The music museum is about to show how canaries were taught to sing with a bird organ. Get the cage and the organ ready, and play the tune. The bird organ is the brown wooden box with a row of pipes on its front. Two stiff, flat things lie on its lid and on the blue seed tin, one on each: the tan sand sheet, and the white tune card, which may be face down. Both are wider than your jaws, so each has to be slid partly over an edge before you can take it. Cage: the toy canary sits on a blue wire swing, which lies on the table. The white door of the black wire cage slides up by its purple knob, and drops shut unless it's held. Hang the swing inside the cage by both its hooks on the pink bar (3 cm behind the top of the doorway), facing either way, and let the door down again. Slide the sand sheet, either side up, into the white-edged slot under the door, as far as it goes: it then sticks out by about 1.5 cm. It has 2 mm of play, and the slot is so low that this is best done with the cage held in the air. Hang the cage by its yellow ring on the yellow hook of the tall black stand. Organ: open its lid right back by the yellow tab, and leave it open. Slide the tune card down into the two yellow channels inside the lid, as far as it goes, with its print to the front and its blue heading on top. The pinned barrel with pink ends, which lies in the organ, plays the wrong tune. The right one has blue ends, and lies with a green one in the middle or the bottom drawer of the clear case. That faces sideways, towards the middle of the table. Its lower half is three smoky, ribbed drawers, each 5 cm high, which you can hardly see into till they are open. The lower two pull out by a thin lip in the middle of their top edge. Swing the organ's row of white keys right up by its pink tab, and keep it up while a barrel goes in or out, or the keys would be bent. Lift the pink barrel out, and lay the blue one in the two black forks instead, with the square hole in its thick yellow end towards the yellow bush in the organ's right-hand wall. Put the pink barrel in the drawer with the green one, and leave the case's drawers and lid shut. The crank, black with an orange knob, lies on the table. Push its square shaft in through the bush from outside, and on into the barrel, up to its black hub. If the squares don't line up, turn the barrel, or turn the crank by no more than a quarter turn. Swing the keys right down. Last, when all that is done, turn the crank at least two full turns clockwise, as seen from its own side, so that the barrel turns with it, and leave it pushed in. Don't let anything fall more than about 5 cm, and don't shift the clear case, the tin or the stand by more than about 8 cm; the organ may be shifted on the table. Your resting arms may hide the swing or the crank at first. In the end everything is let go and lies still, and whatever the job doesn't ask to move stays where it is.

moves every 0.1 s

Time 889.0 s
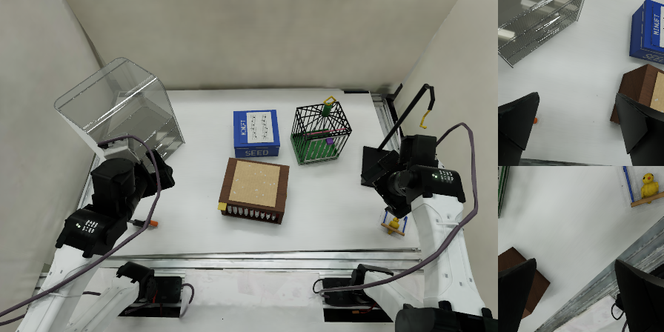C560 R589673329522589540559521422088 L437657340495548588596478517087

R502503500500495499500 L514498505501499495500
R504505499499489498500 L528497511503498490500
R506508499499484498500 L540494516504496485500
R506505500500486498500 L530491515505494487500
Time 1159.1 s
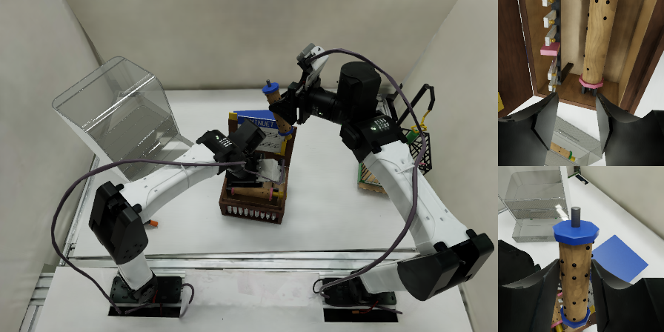C560 R515623369421519558560506580034 L495683348531593521491525404043

L506509481491509498500
L506509481491509498500
L506508481491507498500
L504508483492505498500
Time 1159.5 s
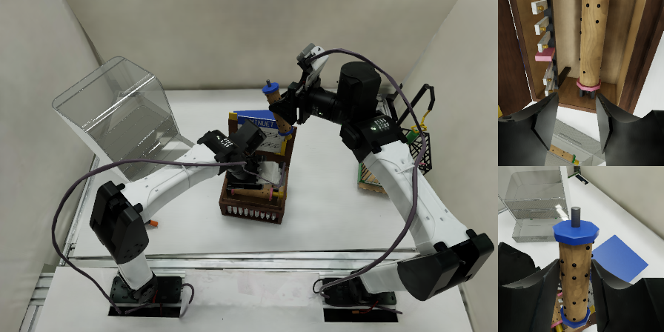C560 R515623369421519558560506580034 L496683346533593517485523404043

L503506486493503499500
L501505491495501499500
L499504494497500500500
L499503497
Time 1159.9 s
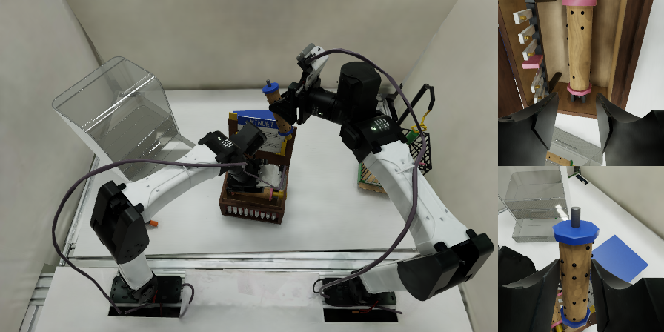C560 R515623369421519558560506580034 L497685343534593511483518403042

L499502499
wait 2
L500498502
L500499502
L500499502
L500499502
L500499502
L500499502
L500499502
L509509505500499499500
L518519508500498499500
L521530508499498500500
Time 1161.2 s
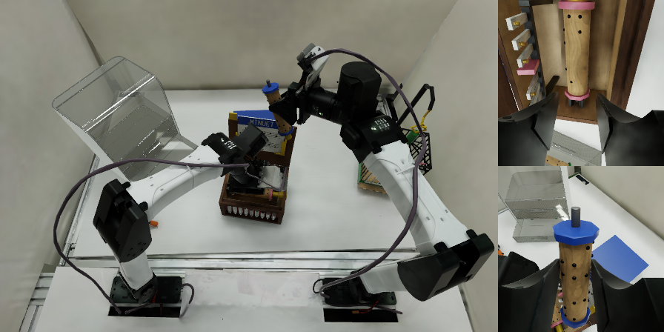C560 R515622368420518558560506580034 L498688343534594510484516403042

L521537507
L515530506
L509524505
L506519506
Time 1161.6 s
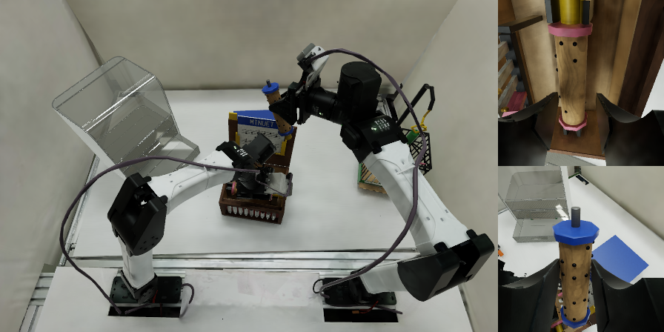C560 R515622368420518558560506580034 L502698343533594508484514402042

L506518506
L505520505501500500500
L504521503
L502516502
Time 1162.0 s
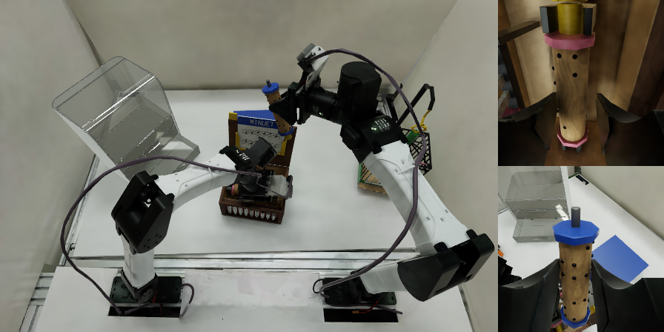C560 R515622368420518558560506580034 L503703344533594509484514402042

L500510501500500501500
L500504502
L500503501
L500502501500500501460
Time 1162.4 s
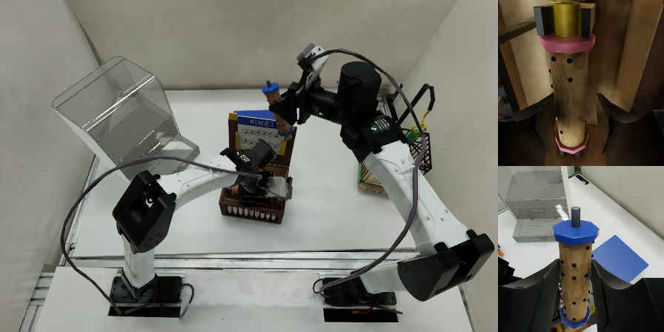C560 R515622368420519558560506580034 L503704344533594510484516402037

L500502501500500501460
L500502497498500500469
L499503496498500501469
L498503496498500501469
L499503496
L499502496
L499502496
L498503496
L499488497499500500490
L500473498500500498490
L500468497
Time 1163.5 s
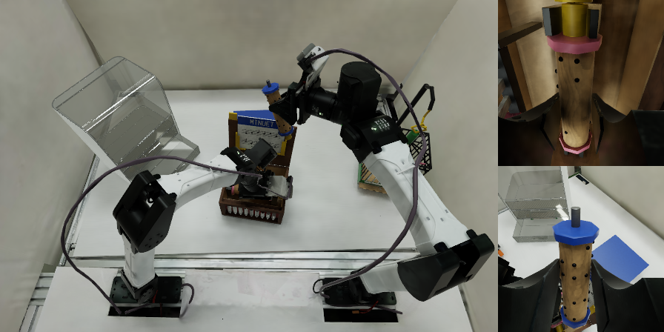C560 R515622368420519558560506580034 L503704345532594510484516403032

L500465497
L499464496
L499462496
L498458494501500498490
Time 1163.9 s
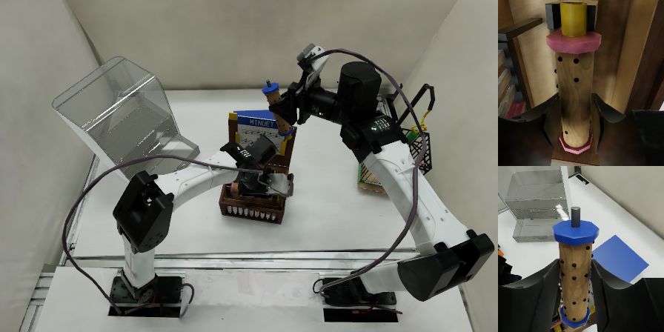C560 R515622368420519558560506580034 L503700344531595508484513402032

L497454492
L501445497504501496490
L505438504508502494490
L506443509509501493490
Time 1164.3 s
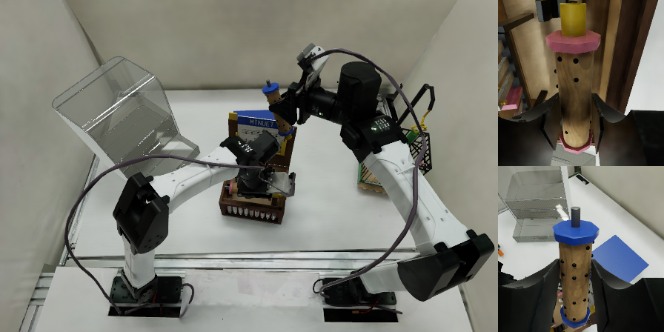C560 R515622368420519558560506580034 L502692341528596504483509402032

L506453510510501492490
L503466507508501494490
L502471507508501494490
L504471508508501494490
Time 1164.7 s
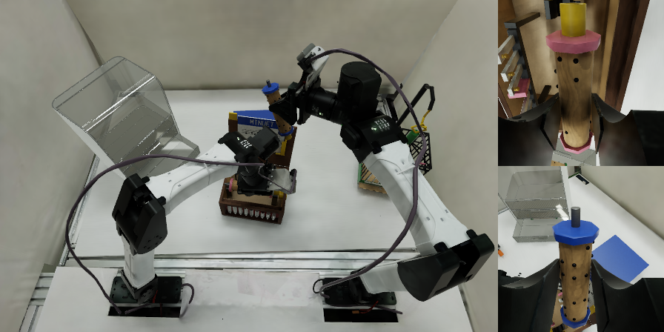C560 R515622368420519558560506580034 L502690341528596504483509402032

L506471510509501493490
L506472510509501493490
L505477509508501494490
L504487507506501497490
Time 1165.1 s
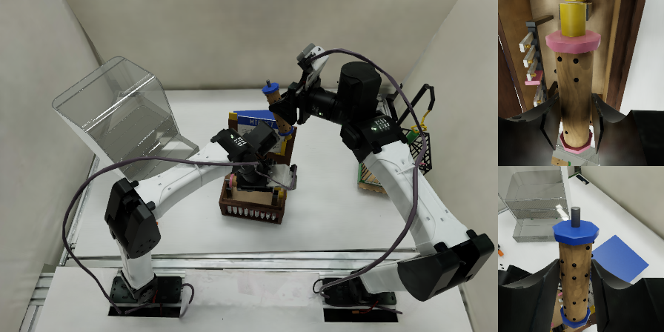C560 R515622368420519558560506580034 L503682342534594509484515403032

L503497507503500499490
L502505505
L501507503
L501507502
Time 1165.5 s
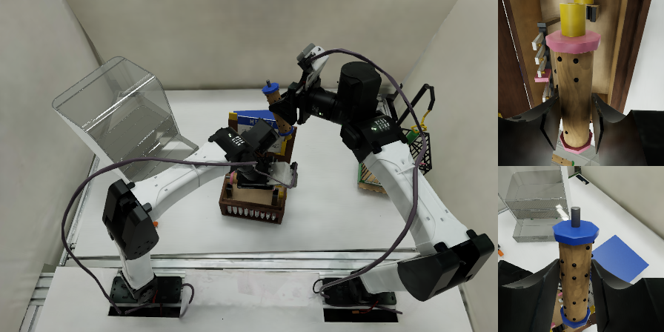C560 R515622368420519558560506580034 L504681343535593512484519403032

L500507501
L500507501
L500507500
L499506500
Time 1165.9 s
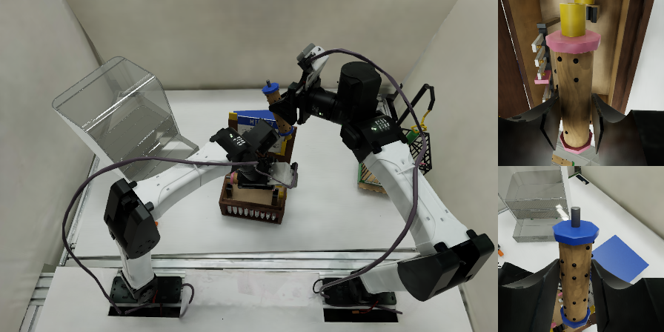C560 R515622368420519558560506580034 L504682343534593511483518403032

L499503500
hold
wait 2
R497510496499498494490 L485498500500494500490
R494521493498497488490 L470496501500488500490
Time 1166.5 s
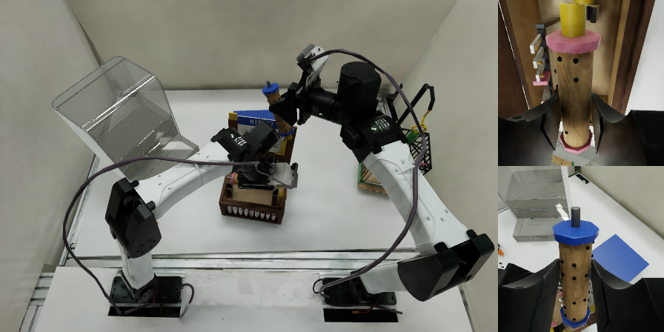C560 R515624368421520557559506580034 L503683343534593511484517403032

R493527491497497484490 L460496501500484500490
R492529491497497482490 L449491498499480500490
R494528493498497481490 L448486496499479500490
R496530496498497480490 L448486492499479500490
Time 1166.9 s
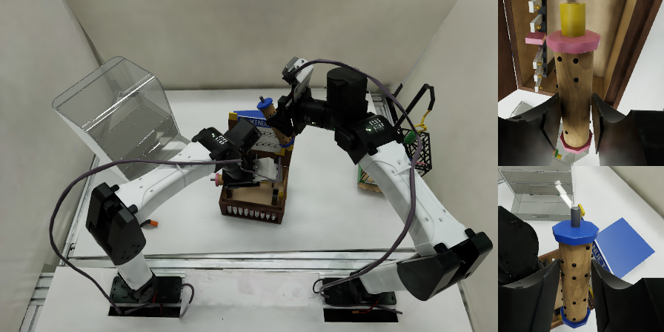C560 R513631363422534553556501583034 L491681344531594516499517401032

R498525499499498484490 L461491490498484501490
R496527498498497482490 L458494489497483502490
R495528496498496481490 L455495489497482502490
R493526496499496481490 L452497488496482502490
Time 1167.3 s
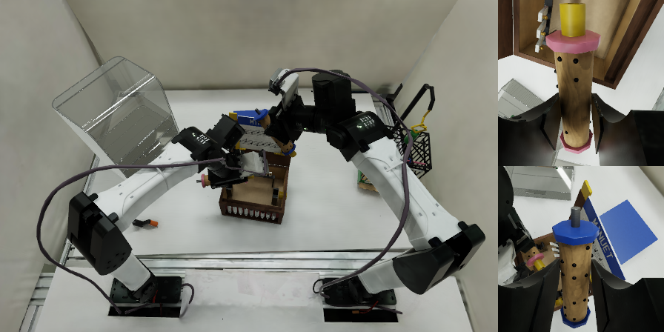C560 R512638361427547549553495585034 L481678344529594520513517402032

R492530494498495479490 L447495490497480502490
R494532494498495478490 L447495493498479501490
R495527496498496481490 L454499493497482501490
R495528495498496480490 L454503499498481500490
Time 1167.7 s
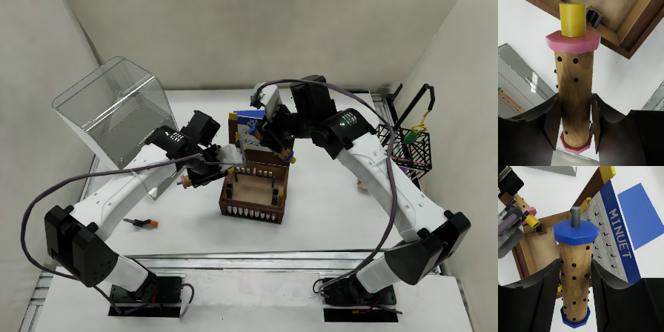C560 R509646358433561543547489588034 L468676345525593526529518406032

R496529494498496480490 L456506506499480500490
R495525495499496482490 L462508506500482499490
R495526495498496482490 L463512512500482500490
R496525495498496481490 L466516515500483500490
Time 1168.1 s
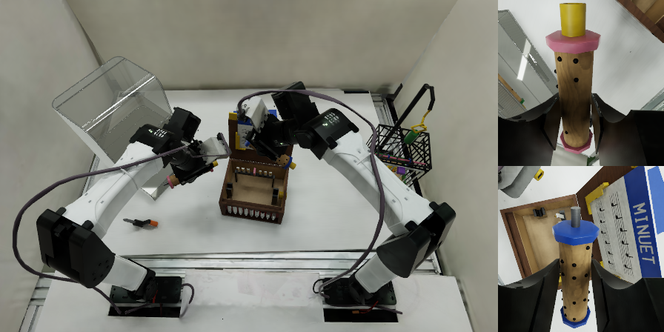C560 R507654355442572538541485590034 L456678349521594529544517412032

R496524496498496481490 L465519517499482500490
R495527494498495480490 L463524520498481500490
R496529492497495480490 L463529521497481500490
R497528492497495480490 L465530520497481500490
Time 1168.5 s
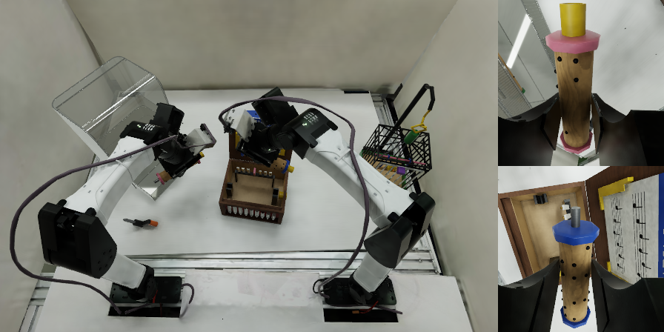C560 R504661353452581533534482592034 L446683356516593532558517421032

R497528492497495480490 L465526522499481500490
R497528492498495480490 L465522524500481500490
R498527492498495480490 L466520526501481500490
R496529492498495479490 L463521522499481500490
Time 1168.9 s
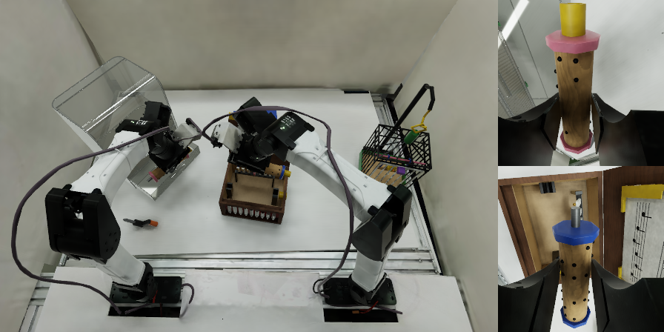C560 R502668350464589528526481594034 L436690363510594532571516431032

R493531493498494478490 L461519520498480500490
R495526495498495482490 L468512516499484500490
R496529496499496485490 L480505511501489500490
R499529498500497489490 L491500506502494500490
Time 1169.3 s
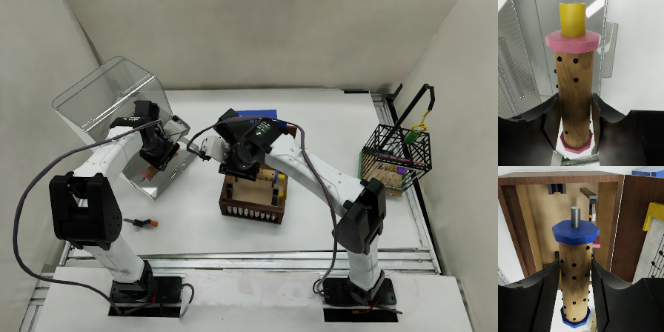C560 R498676349474593525520480596034 L427695367505595531579515440032

R499528500501498491490 L498497503502496499490
R498531501500498492490 L499497502501496499490
R498528501500498492490 L499497501501496499490
R500527501499498493490 L499498501501497500490
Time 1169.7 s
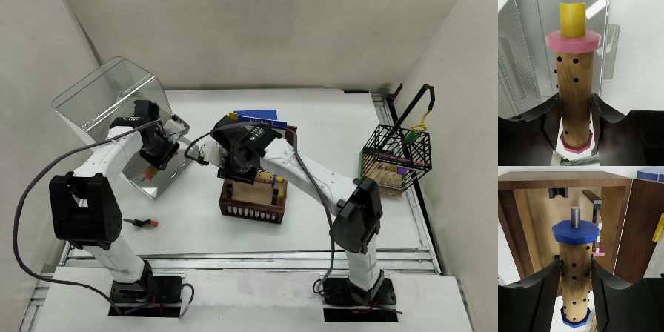C560 R497680349476594525518479596034 L427694367505595532580515441032

R502524499499498494490 L499498501
R504523497498498494490 L499498501
R504522497498499494490 L499498501
R504519497498499495490 L499498501
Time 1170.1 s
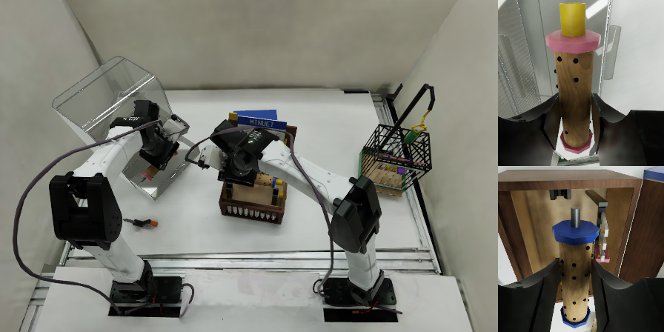C560 R497684348478594524518480596034 L427694367504595532581516443032

R504520497498498495490 L499498501
R504520496498498495490 L499498500
R504516497498498495490
R503511497498499496490
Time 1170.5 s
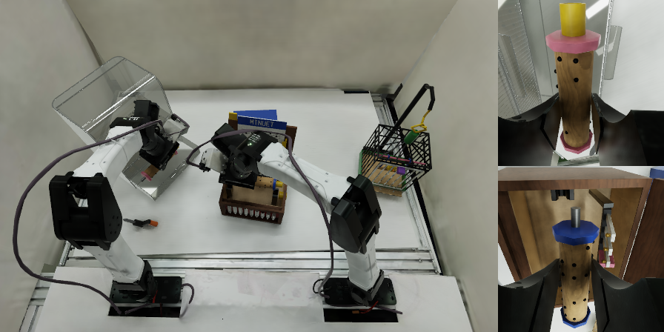C560 R498687348479595523517480596034 L427694368504595532581516443032

R502509498499499496490
R502509498499498496490
R503509498499498496490
R503509498498499496490
R502508497498499496490
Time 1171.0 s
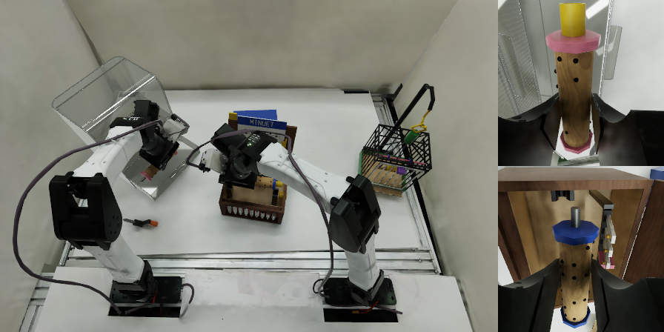C560 R497688348479595523517480597034 L427694368504595532581516443032

R502507498499499497490
R503503498
R503498499
R503498499
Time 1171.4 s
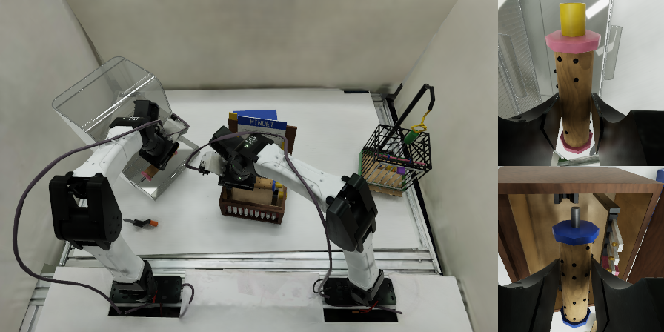C560 R497690348481596522515481597034 L427694368504595532581516443032

R503498499
R503498499
R502497499
R501497499
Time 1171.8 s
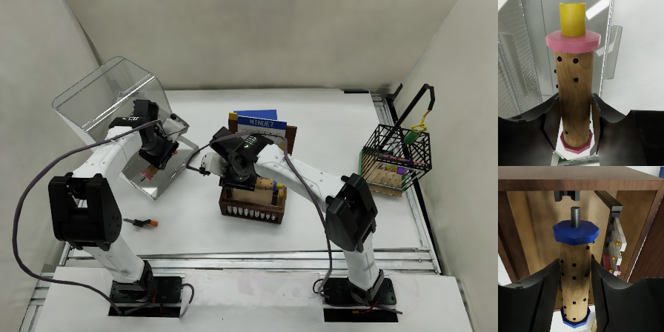C560 R498691347482596521515481597034 L427694368504594533581516443032

R500495500
R500495501
R500496501
R495502501500502500490 L497516499498501500490
R491509501 L494530499498503501490
R490510502500503499490 L493534498497503502490
R492518500499503499490 L494542497496503502490
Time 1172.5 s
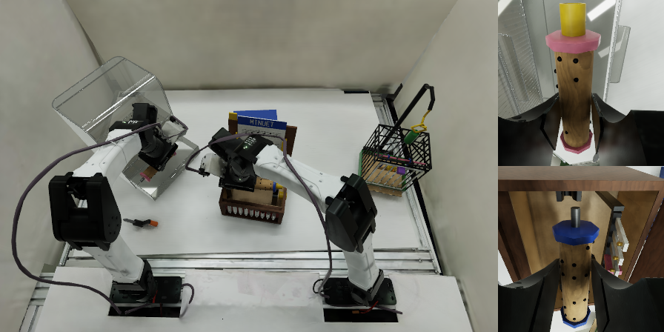C560 R498691347483596522514481597034 L425697368504594534580518443032

R496526499498503498490 L495542501497503501490
R496528500498503498490 L498544502497503500490
R496528500498503498490 L499545499496502498490
R490520502499503499490 L501543497495502498490
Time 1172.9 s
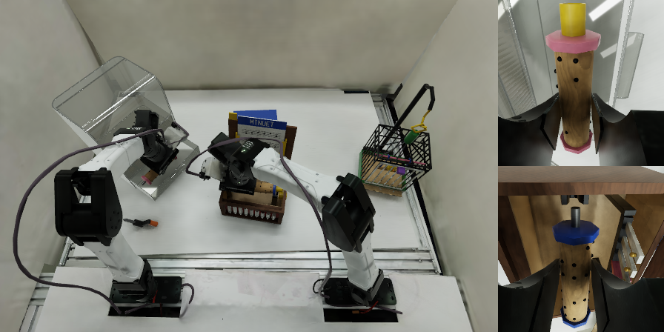C560 R498695346485597521515482597034 L424705369503594534579518442032

R486513504499503499490 L502542495495502498490
R486510504 L502535493494502498490
R487507506500502501490 L503528491494501498490
R491512504 L503521491494501498490
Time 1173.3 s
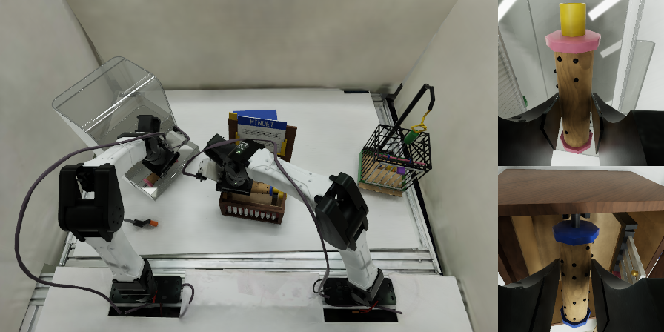C560 R496697346485597520515482597034 L423710370503594534579518441032

R494519503 L504519491495501498490
R494523503 L504519490494501498514
R496526502 L504519490494501498509
R495525503 L504519489494501498508
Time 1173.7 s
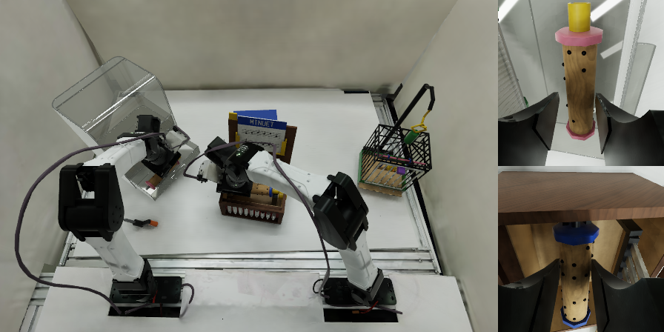C560 R496700347485597521515481597034 L423711370504594534579518441041

R495524502 L504518489494501498500
R494515502500501503490 L503515489494501499500
R493505502500500504490 L502508492495501499500
R494503502500500504490 L503490495498500500500
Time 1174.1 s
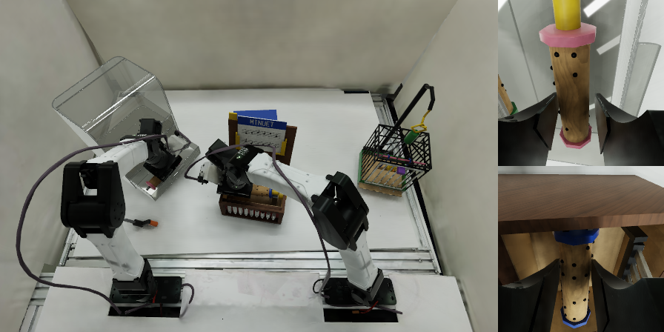C560 R496702347485596522515481597034 L424714368505595530579515440040

R494503502500501504490 L505478495499499500500
R494503502500501504490 L506470495500498501500
R494503502500501504490 L506467498
R494503502500501504490 L505462500503498501500
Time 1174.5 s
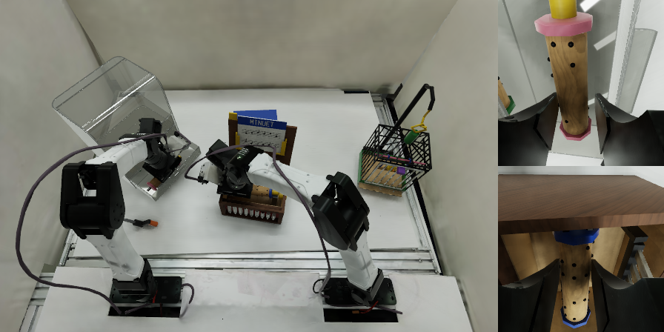C560 R496702347484596522515480597034 L424713366505596527579513440040

R494503502500501503490 L505461502504498501500
R494503503500501503490 L504463502504498501500
R494502503 L504465502504498502500
R494502502 L504470503504498502500
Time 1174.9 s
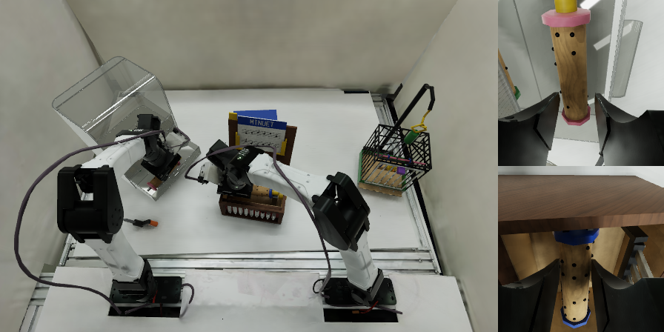C560 R496702347484596522515480597034 L424708365505596527579513440040

R494502502 L503472505504498502500
R494502502 L502472508505498502500
R494502502 L501471511506498502500
R494502502 L501470512506498502500
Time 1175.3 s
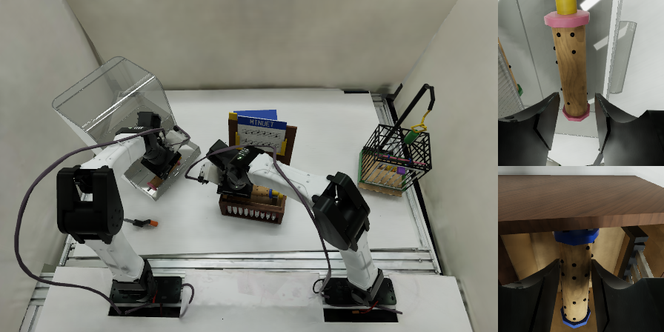C560 R496702347484596522515480597034 L425706366505596527579513440040

R494502502 L501473510506498502500
R495502502 L501476508505498502500
R495502503 L501479505505498502500
R495501503 L501479505504498502500
